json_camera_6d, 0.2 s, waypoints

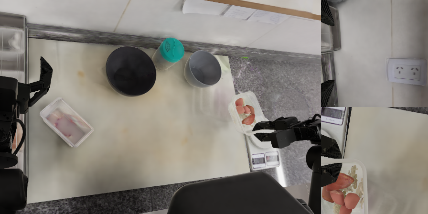R 355 92 1033, -44 11 89, -25 -97 -1, 8. L -338 -142 672, -8 -86 50, 92 13 38, 95. Camera 894, 41 -27 -87
{"right": {"position": [0.355, 0.092, 1.033], "rotation": [-0.859, 0.228, -0.458, -0.254, -0.967, -0.005], "gripper": 0.008}, "left": {"position": [-0.338, -0.142, 0.672], "rotation": [0.388, -0.490, -0.780, 0.918, 0.129, 0.376], "gripper": 0.095}}

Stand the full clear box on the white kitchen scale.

{"right": {"position": [0.443, 0.156, 1.071], "rotation": [-0.908, -0.171, -0.382, 0.114, -0.979, 0.169], "gripper": 0.000}, "left": {"position": [-0.338, -0.142, 0.672], "rotation": [0.388, -0.490, -0.780, 0.918, 0.129, 0.376], "gripper": 0.095}}
